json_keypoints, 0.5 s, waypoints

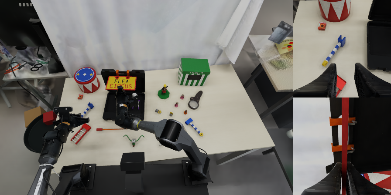R 413 90 239, 98 12 -13, -14 2 -99, 5. L 259 315 224, 74 4 -67, 5 -100 0, 25. Camera -112 -33 950, 54 -3 -84, -5 -100 0
{"right": {"points": [294.6, 76.2, 255.1, 414.4, 89.9, 251.3, 411.0, 90.4, 226.7]}, "left": {"points": [170.4, 310.1, 304.7, 260.2, 292.4, 223.9, 257.8, 336.9, 223.8]}}

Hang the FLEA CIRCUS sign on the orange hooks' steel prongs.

{"right": {"points": [295.7, 76.6, 239.8, 415.2, 90.3, 233.7, 412.5, 90.7, 213.9]}, "left": {"points": [170.4, 310.1, 304.6, 260.1, 292.0, 223.7, 257.7, 337.2, 223.6]}}
